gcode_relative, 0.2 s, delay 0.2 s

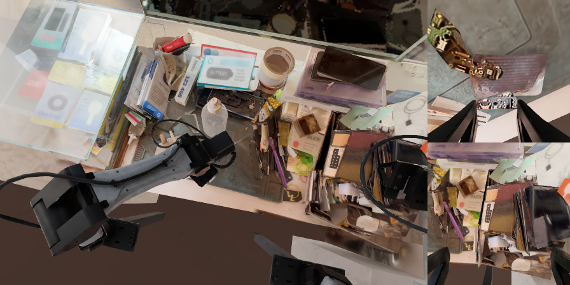R 277 -354 333, 50 -2 -87, 2 -100 3, 98. L 235 64 39, -1 1 -100, -56 -83 0, 41. Camera 151 0 776, 24 5 -97, 20 -98 0

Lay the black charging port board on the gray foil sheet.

T2 G91 G1 X0.0 Y0.0 Z0.0 A0.0 B0.0 C0.0 S29.9
